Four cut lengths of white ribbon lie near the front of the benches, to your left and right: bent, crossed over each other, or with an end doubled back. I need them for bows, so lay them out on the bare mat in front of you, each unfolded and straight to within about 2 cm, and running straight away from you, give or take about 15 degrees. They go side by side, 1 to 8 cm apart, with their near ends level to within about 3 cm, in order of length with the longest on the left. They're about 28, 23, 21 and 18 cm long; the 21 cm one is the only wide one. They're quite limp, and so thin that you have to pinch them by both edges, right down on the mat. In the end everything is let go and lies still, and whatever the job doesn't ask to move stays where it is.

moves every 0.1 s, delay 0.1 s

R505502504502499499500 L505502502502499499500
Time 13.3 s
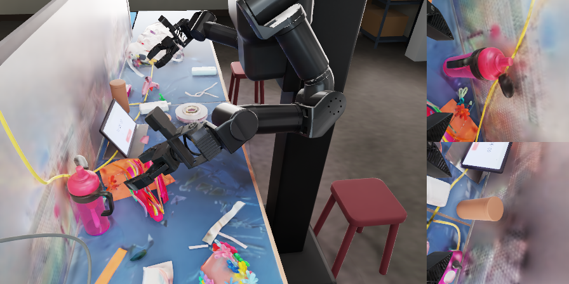C536 R424654618428559463453498588103e543611597 L441652423418556512516501599104e572609450

R510504509503499498500 L510504503503498498500
R520507517506498495500 L520507506506496496500e517490498
R526509523508497494500e520482527 L527509508508494494500e522487497
R521506519507497495500e518482526 L524509505504496494500
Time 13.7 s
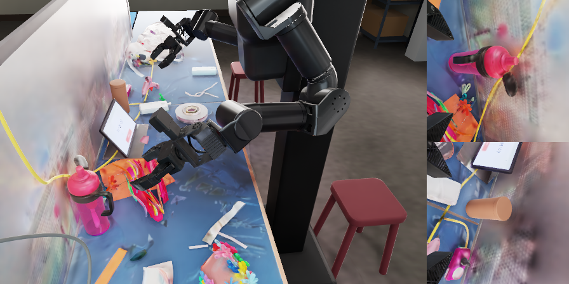C536 R428655621431562464452496587103e545610599 L444653425418557513512495599104e574608451

R524510518507496494500 L523508506505495495495
R526511519507496494500 L526510508507493494495e518488504
R527510523508496494500 L528511507507493494500e520485500
R527509523508496493495e513483518 L531511507506495493500
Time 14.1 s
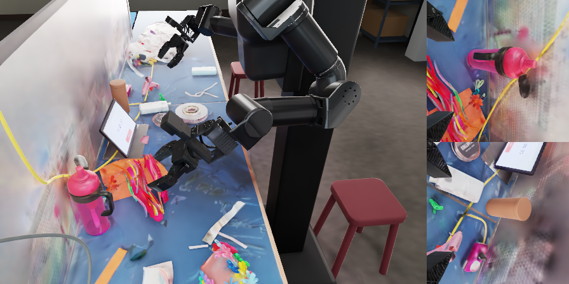C536 R438659630438571468446491584103e552603608 L455657428423562511502485599100e581603453

R529510524508496493495e512482518 L532511507507493493500
R529510524507496493495 L529510508508492494500
R529511524507496493495 L529511508508492494500e518484504
R528510525508495493500 L530511508507492493500e519482499
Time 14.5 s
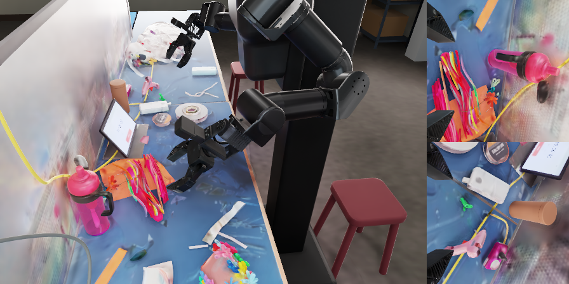C536 R449663639446580473441487579099e557597613 L466661432427568511491474596099e587599458

R528510524507495493500 L533513506505494492500
R528510524507495493500 L530512508506493492495
R529511524507495492500 L530513508506491491495
R525510521506496493500 L525510507505492492495e510488500
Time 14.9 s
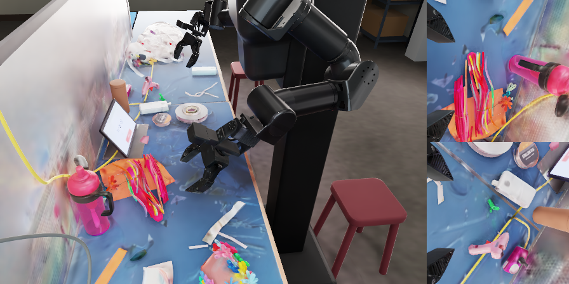C536 R460667648456587477434486573096e559592618 L478666435434574510478468592097e592593460

R524511521506496494500 L525512507504493490500e508491496
R526513522506495493500 L529516506503493487500
R520510518504497495500 L520510505503495491500
R520511517504497495495 L517509505503494491500e500500499
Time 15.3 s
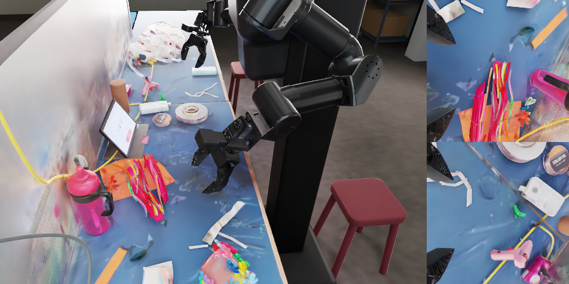C536 R469671656465592482428486568096e560588621 L489671438445583509463467587094e595591462

R524513521505496493495 L522513505503492488500e500500495
R519510515504497494500 L518511504502495491500
R518511515504496495500 L519511504501494490500
R523514518505494494500 L523514506501491487500e499502499
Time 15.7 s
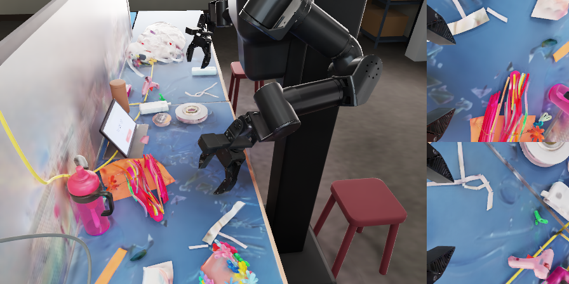C536 R477675663473595486424487564092e560585624 L497676440457590507451470582094e594591461

R520511515504497495500 L516511505502494491500e501499494
R519511515503497494500 L518512506502494491494
R523514518504495493500 L525515506501492488494
R518511515503496495500 L517511507501493491495e501498497
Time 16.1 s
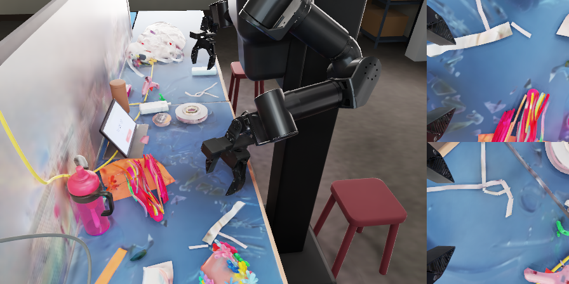C536 R485680669481598491419490558092e558583627 L505680442471595504438478575092e594592461

R520511514503496494500 L517512506501493491500e501499496
R522513518504495493500 L525515507500493488500
R518511515503497495500 L519512507500494491500
R516509512503497496494 L512508508501494493500e502498495
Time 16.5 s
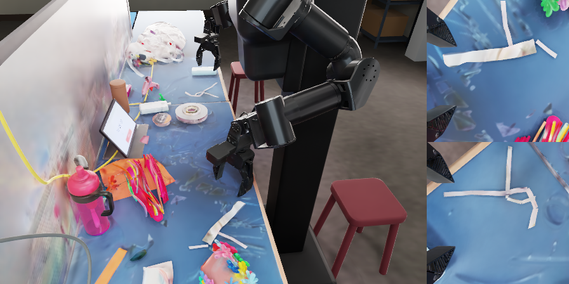C536 R493685676489599494415494553092e556580630 L513685444484599502428487568088e594592462

R515509512503496495494 L513509506500494493500e503497490
R515508512502497495495 L516510505500496493500
R511506510502498497500 L514507505500497494500
R506504505 L507504502500498497500e503496487
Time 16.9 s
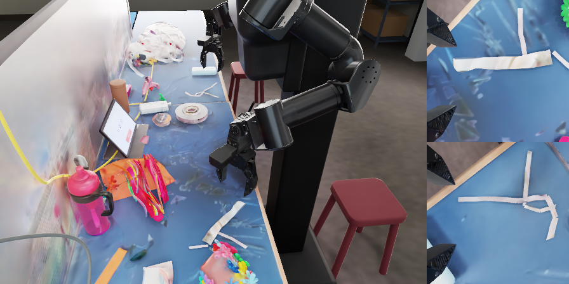C536 R498688680495600498413497549087e553579632 L518688446494600501422494563088e594592460

R505503503500499498500 L503503503500498498500e504494480
R505503504501498498500 L508503501500500497500
R505503505 L507503503500500497500
R505503504501499498500 L506503501500499497500
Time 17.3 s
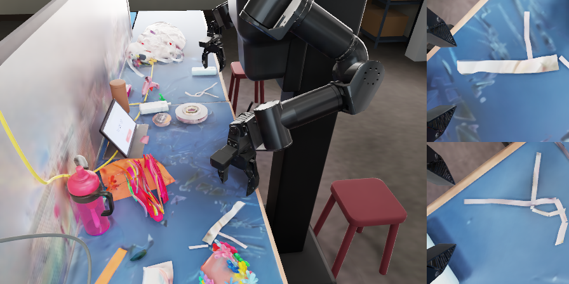C536 R501689682497600499412498548087e552579633 L520689447497600501421497561088e595590456

R505503505 L504503501e502494479
R504503504501499498500 L503503501500498498500e503492474
R504503504 L507503501
R502502502 L505502502
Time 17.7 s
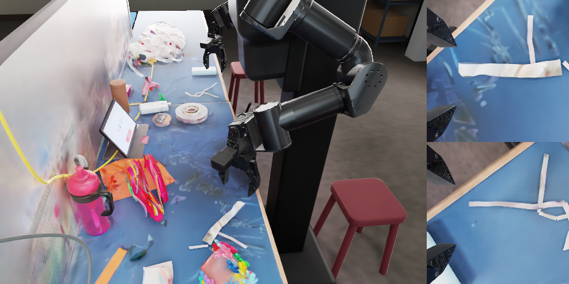C536 R503690684500600500412500547087e551579633 L521690447499600501419499559088e595589451

L503501500e501497494
Le501498494
hold
hold
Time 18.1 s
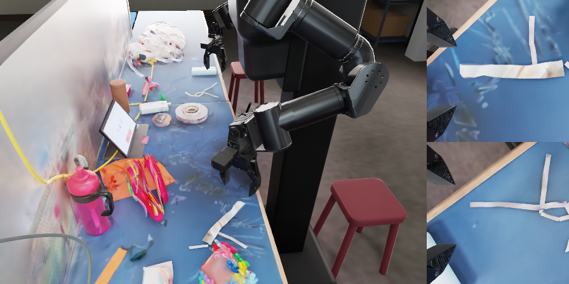C536 R503691684500600500412500547087e551579633 L522691447500600500419500559088e596588449

hold
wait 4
R500501498500499500490 L500502499500500500489
R500503496500499500490 L500505498500500500489
R500504494500500500492 L500506498500499500491e498497483
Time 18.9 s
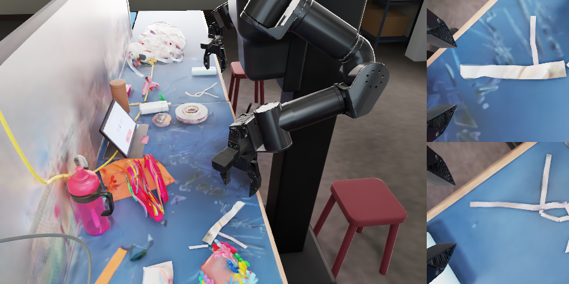C536 R503691684500600501411500546083e551579633 L522691447500600501419500559084e596588448

R501505493500501500488 L499506497499499500489e498496480
R502505493499501500490 L502506498499501499491
R502505494499500500492 L502506499500501500494
R501505494500500500488 L499505498500500500490
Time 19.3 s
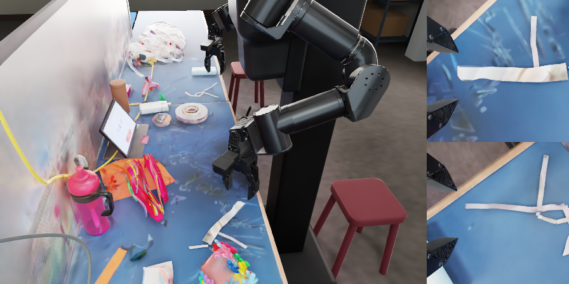C536 R503693682500600500411500546070e552580632 L523694447500600500419500558071e595588444

R501505493500500500490 L500506496500500500491e497499488
R501504493500501500492 L499505497500500500493e497499486
R502504494500501500488 L501505497499501500489
R502505494499500499490 L501506498500500500491
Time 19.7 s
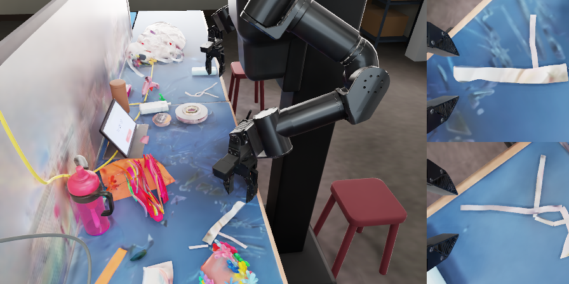C536 R503694680500600501412499547059e552581631 L523696446500600500419500558062e594587441

R503505494499500499492 L500506498500500500494
R501504494500500500488 L499505497500500500494
R501504494500501500490 L498505498500500500495
R502505494500501500493 L498504499
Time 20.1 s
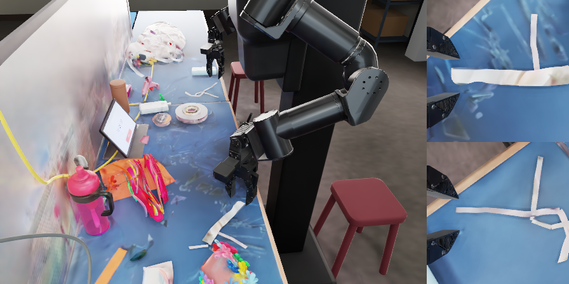C536 R503695678500600500411500546049e553581631 L523698445500600501419500558054e594588440

R502505494500501500489 L498504500e497500493
R501505493500500500490 L499504499e497500493
R501505494500500500493 L499503499
R500505496 L498503500
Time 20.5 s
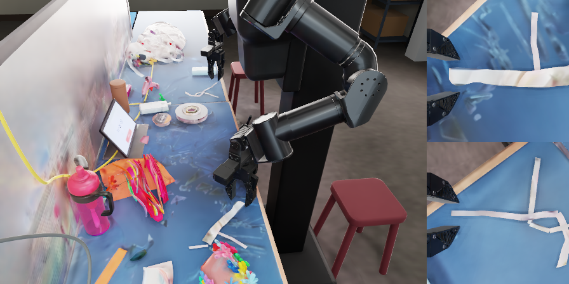C536 R504697676500600501412500547035e554582630 L523700445501600501419500558051e593588438

R500505498 L498504500
R501505499 L499504499
R501505499 L499504499
R501505499 L498504500
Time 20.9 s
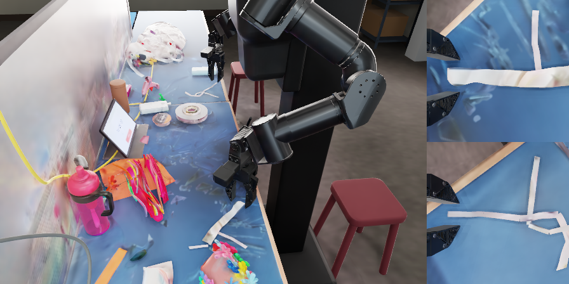C536 R504699675500600501412500547034e553583629 L523701445501600501419500558051e592589438

R500505500 L498505500
R500505500 L498505500
R499505500 L498505500
R500505499 L498504500
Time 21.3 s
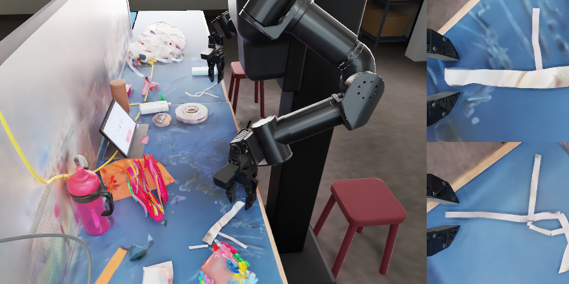C536 R504701675500600501412500547034e552584629 L523703445501600501419500558051e592590438

R500500500 L500500500
R500500500 L500500500
hold
hold
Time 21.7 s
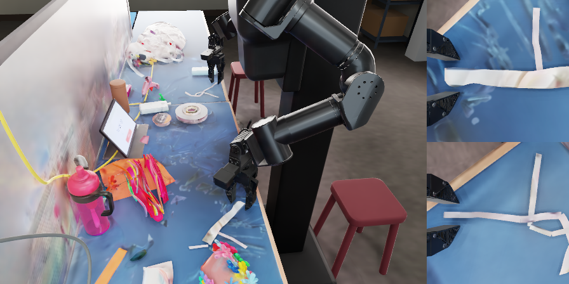C536 R504702675500600501412500547034e552584629 L523703445501600501419500558051e592590439

hold
R500502500
R500504500
R500504500
R500504500
R500500500
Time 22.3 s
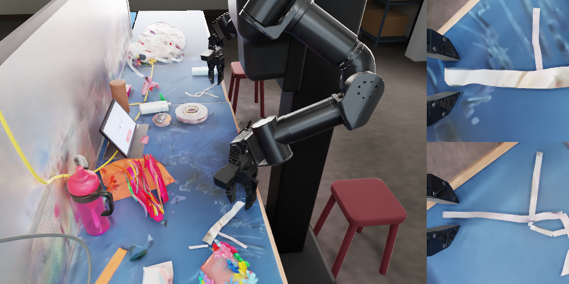C536 R504703675500600500412500547034e551585629 L523703445501600501419500558051e592590439

R500500500
hold
hold
hold
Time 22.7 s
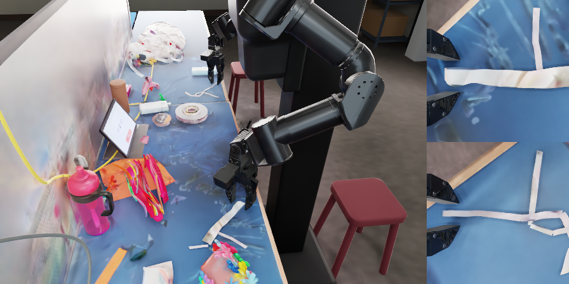C536 R504703676500600501412500547034e550585629 L523703445500600501419500558051e592590439

L500499500
R501499500 L500498500
R501499500499500500483 L500499500500500500487
R500499500499500500483 L501500500500500500487
R500501500500500500487 L501501500500500500490
R500502500500500500494
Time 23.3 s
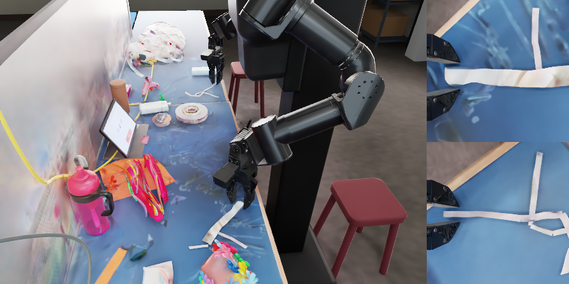C536 R504703676500600500412500547021e550585630 L523703445500600500419500558040e592590439

R500501499500500500481 L500501500500500500461
R500501499500500500482 L500501500500500500462
R500500500 L500500500500500500470
R500500500500500500504 L500500500500500500470
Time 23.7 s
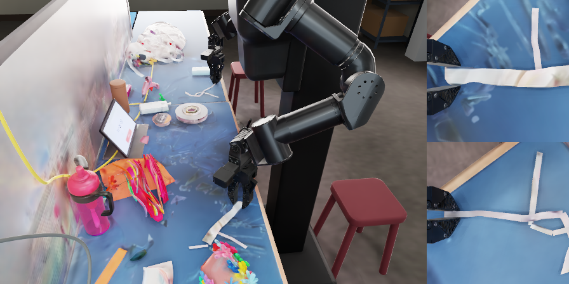C536 R504703676500600500412500547010e550585630 L523703445500600500419500558031e592589439

R500499500 L500500500500500500470
hold
hold
hold
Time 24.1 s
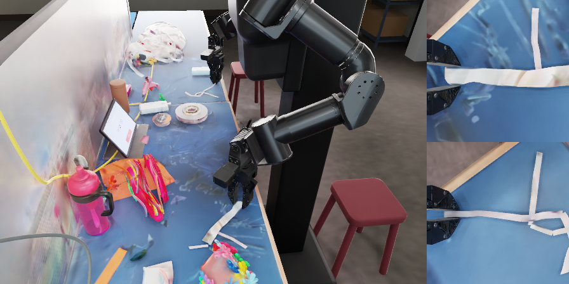C536 R504702676500600500412500547012e550585630 L523703445500600500419500558031e592589439

R500500500500500500521
R500500500500500500521
hold
R500500500500500500489
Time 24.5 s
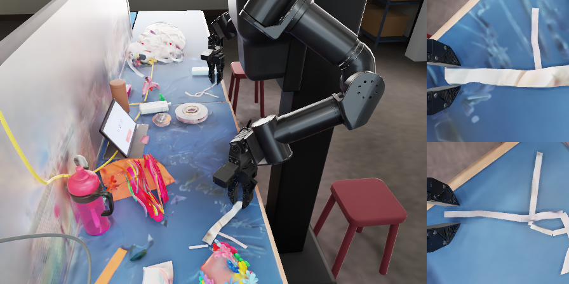C536 R504702676500600500412500547029e550585630 L523703445500600500419500558031e592589439

R500501500500500500486
R500501500500500500488
R500501500500500500480
R500501499500500500482
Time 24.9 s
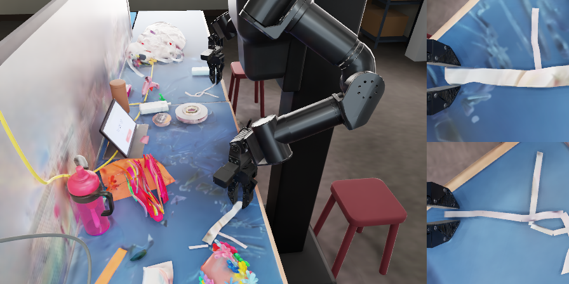C536 R504703676500600500412500547015e550585630 L523703445500600500419500558031e592589439

R500501499500500500490
R500501499500500500492
R500501499500500500492
R500501499500500500492
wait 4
R500496499500500500506
R500490499
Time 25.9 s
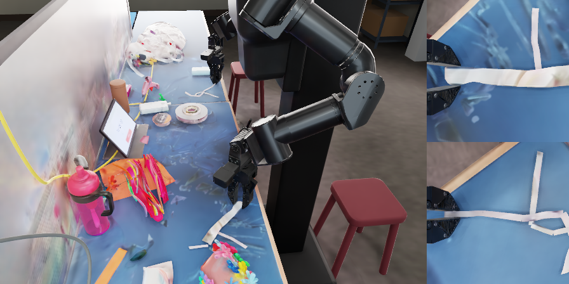C536 R504702676500600500412500547010e551584630 L523703445500600500419500558031e592589439

R500477500500500501500
R499467501
R498458496500499504500
R495452490500499506500
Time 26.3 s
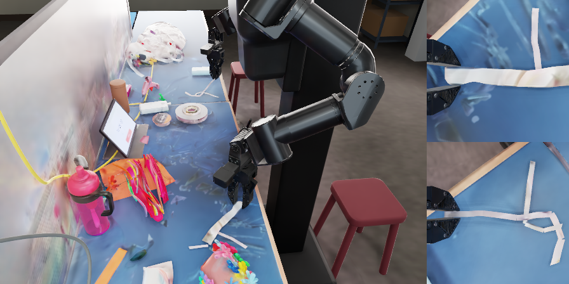C536 R503693674499600500412499547010e557580629 L523703445500600500419500558031e592589439

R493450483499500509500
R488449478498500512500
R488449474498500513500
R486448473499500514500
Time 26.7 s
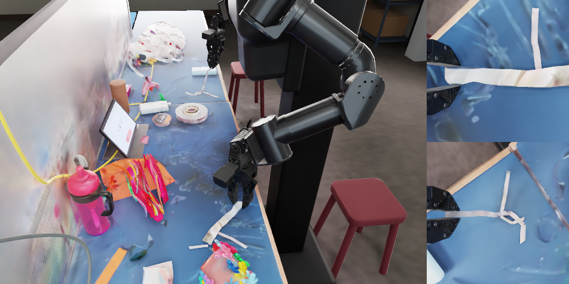C536 R498673666484599497412488547010e571574623 L523703445500600500419500558031e592589439

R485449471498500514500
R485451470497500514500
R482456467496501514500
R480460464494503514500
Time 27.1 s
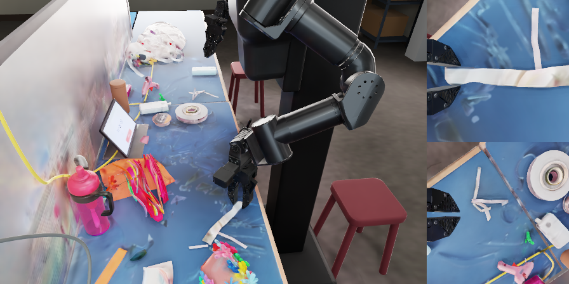C536 R491654653465593493417472548006e581571613 L523703445500600500419500558031e592589439

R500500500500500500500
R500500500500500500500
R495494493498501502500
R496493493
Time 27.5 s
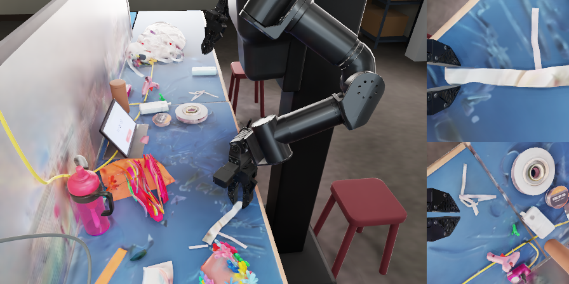C536 R489649648459590490419469550006e584572609 L523703445500600500419500558031e592589439

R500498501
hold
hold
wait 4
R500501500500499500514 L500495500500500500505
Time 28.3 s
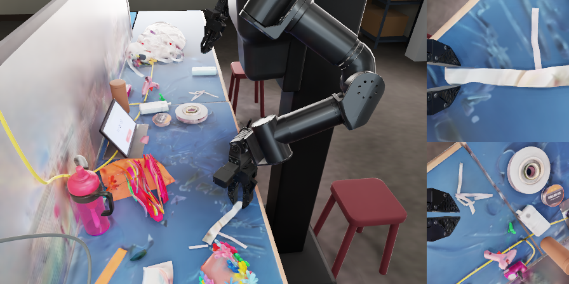C536 R488648647458590490420468550006e585572608 L523703445500600500419500558031e592589439

R499502500501497500500 L500491500
R499504500502496500500 L500480500
R498505499502496500493e499488511 L501471499
R498506499502495499491e498486513 L500466498500500501500
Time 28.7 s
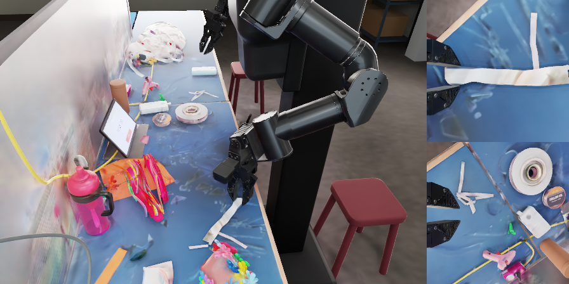C536 R488648647457590490418467547017e584571609 L523697445500600501418500558031e594587438

R501507499503494498493 L499464496500501502500
R500506499503494499500 L500469496500501502500
R499506498502494499500 L500469494499501503500
R498506499502494499500 L499466494500501504500
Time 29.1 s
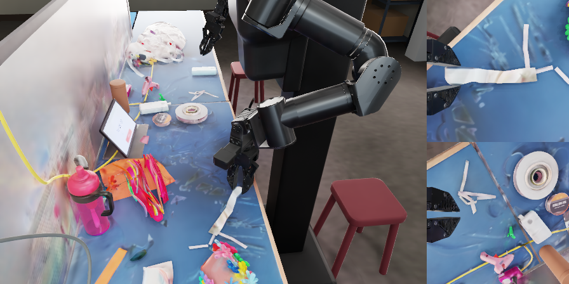C536 R487650647460591491415466540008e583568612 L522684444497600501418497558031e598580437

R498507499502494499500e495493511 L498465494500500504500
R498507499503494499500e495493511 L495465495500501504500
R499508499503493498500 L491465498500502505500
R499507499503493498500 L491471498499502505500
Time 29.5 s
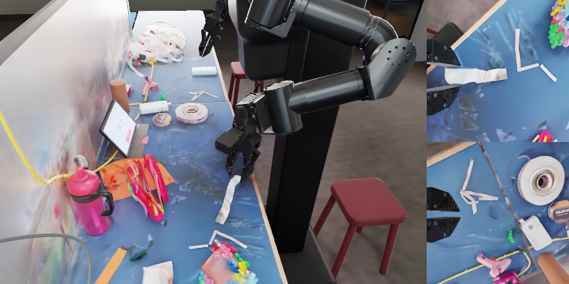C536 R486652647461592491411466531008e582566616 L519670442490600502419491558031e602572436

R498508499503492498505 L485475503500503504500
R497509498503491499505 L478476508501503503500
R497508499503492499500 L476478507500504504500
R497509499504491498505 L472482510500504504500
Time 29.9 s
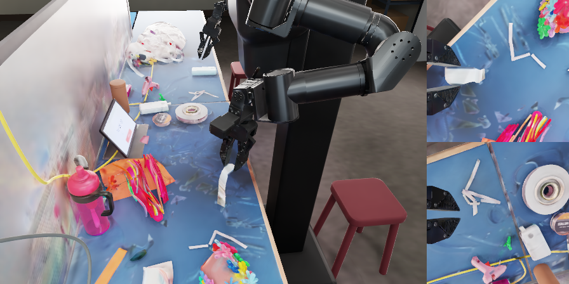C536 R486655647464593492408466519011e579566620 L513660444486599503421487560031e602570434

R496510499504489498500 L470484513501504504500
R496511498504489498500 L465484516501505505500
R496511499504489498500 L466487517500506504500
R495511497504488498500 L465488520501506503500
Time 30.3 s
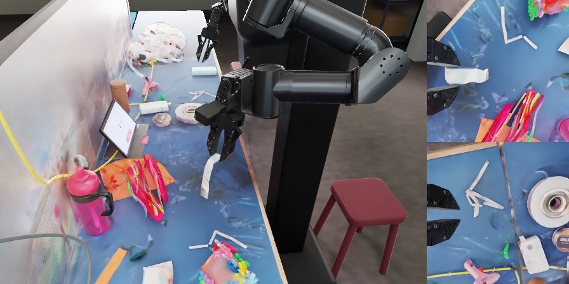C536 R484659648468594493405468504014e575565624 L503654449482598504425484564031e595578429

R495511499504488498500 L465489520501506503500
R496512498504488498506 L465492521500507504500e461524475
R496512499504487498506 L466495523500507503500e457522474
R496511498503488498505 L471496521500507502500
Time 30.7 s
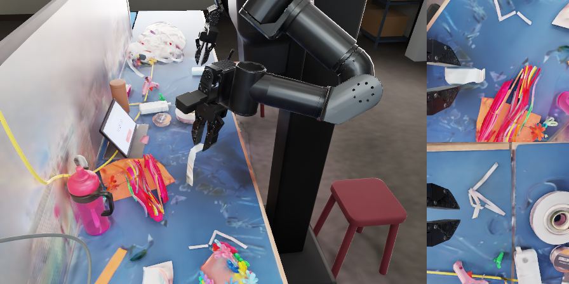C536 R483663648472596494405471486017e570564628 L490651457480598506430481569031e582589423

R496511499503488498505 L469497522500507502500
R496512498504487498500 L469498523500507502500e450518482
R496511498504488498500 L468497524500507503500e445506471
R496511498503488497500 L470498521498508502500
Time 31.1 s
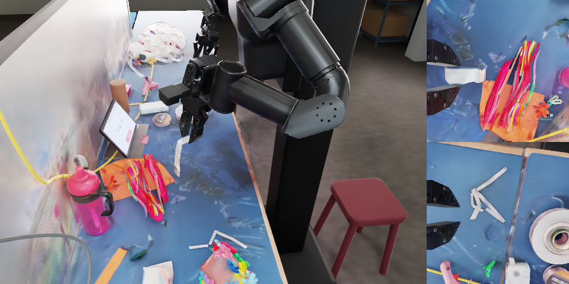C536 R481668648475597495409475468022e565564633 L480650467479597509437480575031e565597417

R496511498503487497500 L470499522499508502500
R496510499503488498500 L470498520499507503500
R497511498502488498506 L470498521499507502500e443498489
R496512499503487497506 L470498523498508502500e440495492
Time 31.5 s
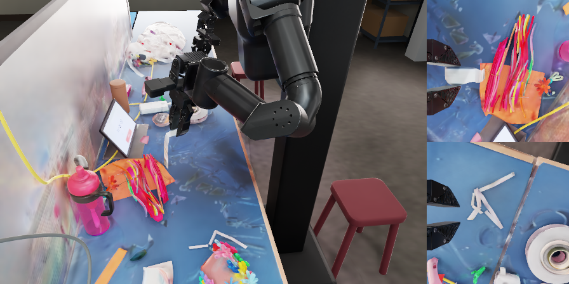C536 R480672647479598496415480452023e558563637 L470650477479597511444479580031e544598410

R496511499503488497505 L469497520498507503500
R496511498502488497505 L472497524499507502500
R497512499502487497500 L474498529499508502500e450497508
R496511499503488497500 L475497527499507502500
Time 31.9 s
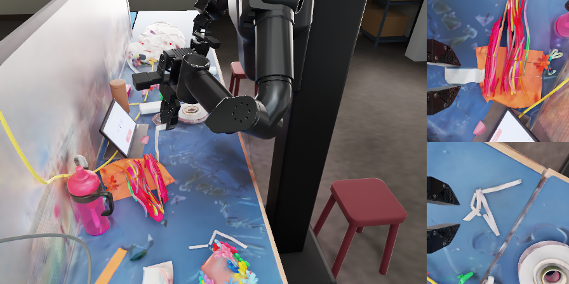C536 R478676647483599496424485437029e551562641 L460651487479597512453479586031e525598410

R497511499502488497505 L477496528498508502500
R497511498502487497500 L480497532499509501500e455494516
R497510500502487497500 L481497532499508501500
R497511499502487497500 L481497531498508501500
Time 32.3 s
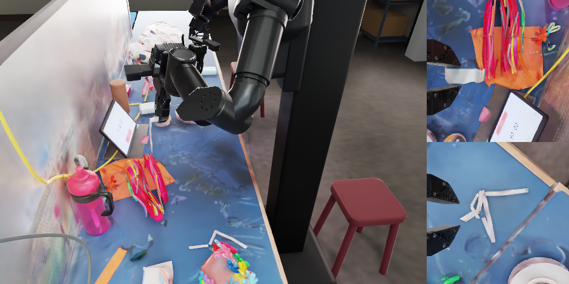C536 R476680647487599497436490424034e542561644 L453651498480597513463480591031e508597416

R497511500502487497500 L486499535498509500500e462493524
R497510499502488497500 L486498533499508500500
R497511500502488497506 L487500533499508501500
R497511500502487497506 L491504535499509500500
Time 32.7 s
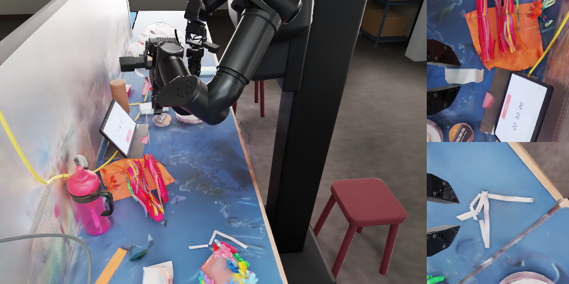C536 R475685647491600498450494414035e533560646 L448651511482598513473483595031e495595425

R498509501502489497500 L495505532499508499500e472488522
R497509500501489497500 L498509530499507499500e473486520
R497510501501488497500 L498512526497508501500
R497507503502490497500 L501512523498507500500
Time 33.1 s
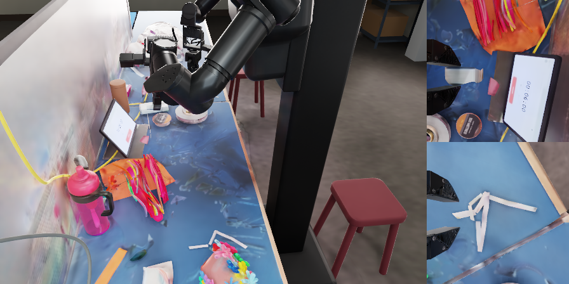C536 R474689646495600498464497407040e523558647 L447654524485598513483484597031e486592434

R498505502502493498500e493508498 L504512520499505500500
R497504500500495499500e499511498 L504512516499504500500e487491512
R497503499500497499500 L506511514499504499500e485488510
R497502500500497499500 L501507508498503500500
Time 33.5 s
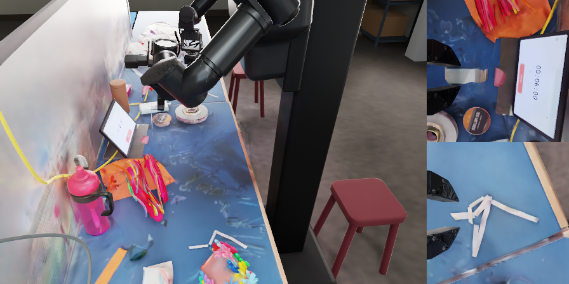C536 R473691647498600500474499404040e519559646 L449659532487598513490485598031e482592441

R498502500 L500505507
R499502500500498500505 L502505507
R500502500500498499505 L502505506500502500500e491490504
R501502499 L503506505e489487504
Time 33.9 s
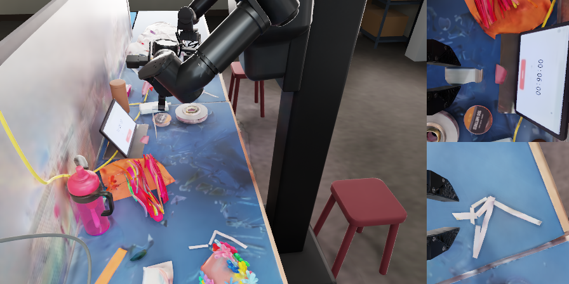C536 R472692647498600500477500403042e518561646 L450661535488598513493486599031e480590444

R500502500500498500500 L498504503
R501502500 L499503504499501500500
R502502499 L501503504
R501501500 L500502502
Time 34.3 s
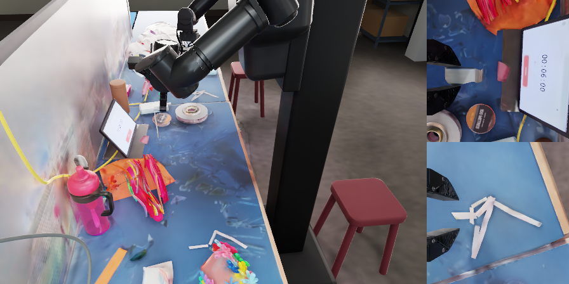C536 R472692647498600500479500402044e518562645 L451663537488599512494487599031e477587446

Le495494500
Le495493499
R502500500 L498499499
R502500500
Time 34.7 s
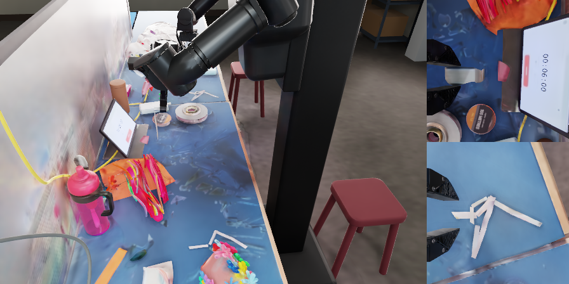C536 R472692647498600500479500402044e518563645 L451664537488599512494487599031e476586446

hold
hold
hold
hold
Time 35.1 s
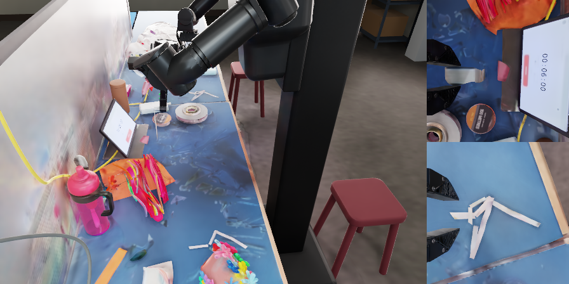C536 R473692647499600500479500402044e518563645 L450663537488599512494487599031e476586446

R499501500 L504501501
R498503500500499499500 L507501501
R499505500 L516503501499501499500
R497505499 L522505500e500500501
R498506499500500500495 L531508501499500497500e501502502
